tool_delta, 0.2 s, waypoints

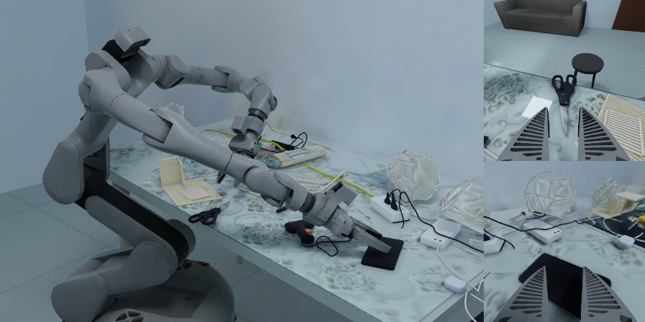R 384 753 1411, 86 51 7, 8 0 -100, 63. L -45 706 1744, -37 68 -63, -86 1 51, 55. Camera 792, 0 34 94, 100 0 0

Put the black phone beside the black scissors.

R500500500500500500501 L501500498500500500501
